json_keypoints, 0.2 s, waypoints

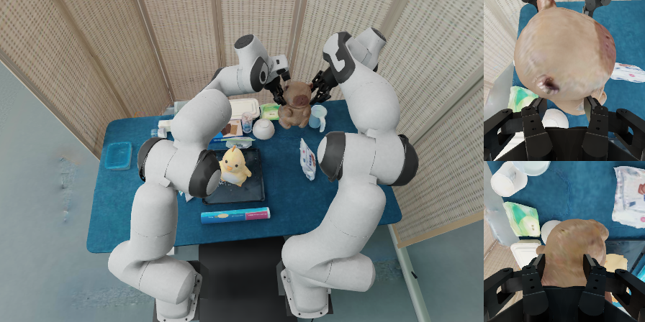R 658 -326 295, 1 47 -88, -100 1 -1, 48. L 652 -201 306, 4 -48 -88, -100 -5 -2, 48. Camera -85 -18 1150, 47 0 -88, -4 -100 -2
{"right": {"points": [656.8, -382.8, 401.2, 692.4, -326.6, 295.8, 624.6, -325.8, 295.1]}, "left": {"points": [647.0, -143.9, 411.5, 618.6, -202.8, 305.3, 686.2, -199.5, 307.0]}}

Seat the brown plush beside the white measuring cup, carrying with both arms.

{"right": {"points": [659.9, -385.3, 404.1, 690.8, -323.7, 300.1, 622.8, -326.5, 300.5]}, "left": {"points": [649.6, -192.6, 410.5, 618.0, -253.5, 306.3, 685.7, -250.7, 306.2]}}
